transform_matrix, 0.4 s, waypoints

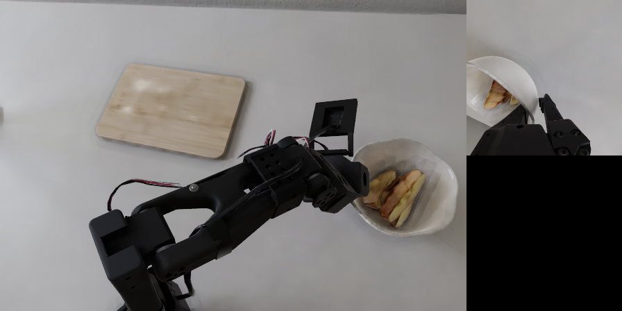R 212 -185 57, 33 -34 -88, -8 92 -38, 6. Camera 27 -158 488, 40 25 -88, 30 -94 -13
matrix: -0.941 -0.077 0.329 0.212 -0.194 0.920 -0.340 -0.185 -0.277 -0.384 -0.881 0.057; gripper: 0.006

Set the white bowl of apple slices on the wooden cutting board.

matrix: -0.769 -0.445 0.458 0.226 -0.571 0.800 -0.182 -0.062 -0.286 -0.402 -0.870 0.060; gripper: 0.000
